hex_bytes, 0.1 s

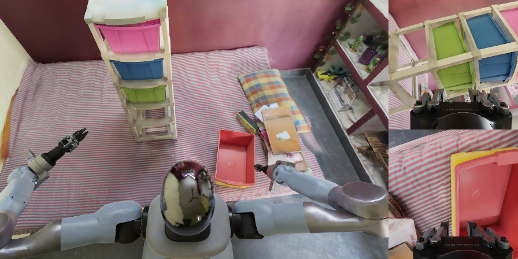R 382 1129 442, -11 87 48, -97 -20 15, 31. L -481 859 502, 64 0 77, 20 -97 -16, 43. Camera 1313, 2 86 52, 100 -2 0

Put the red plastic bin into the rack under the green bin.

7FE7F886E800800800B3380080080080080080094A
